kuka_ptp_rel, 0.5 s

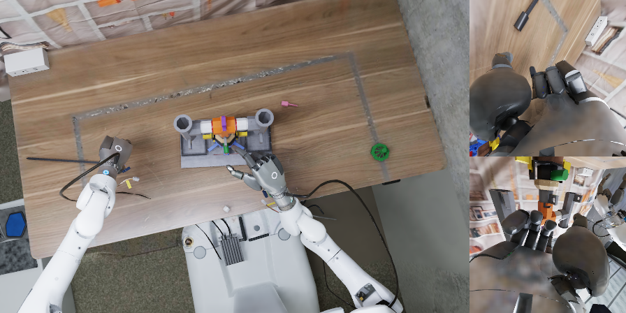R joints -70 -26 -26 -105 -59 8 -44, 478 -17 212, 71 66 -26, -58 35 -73, 61, tips -58 -124 241, -56 -200 240, -11 -127 172, 11 -127 167, 23 -134 139. L joints -11 77 92 -108 41 5 -19, 576 343 96, 14 46 -88, 97 -23 3, 43, tips -76 138 220, -76 195 222, -32 148 127, -13 151 125, 2 166 111. Camera 290 20 1384, 16 -3 -99, -21 -98 0

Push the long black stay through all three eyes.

R: PTP_REL {A1 -0.33, A2 0.90, A3 0.79, A4 0.32, A5 -0.65, A6 0.80, A7 0.25}
R: GRIP(60.4)
L: PTP_REL {A1 2.55, A2 -4.50, A3 4.04, A4 -1.26, A5 18.01, A6 9.17, A7 -10.06}
L: GRIP(42.3)
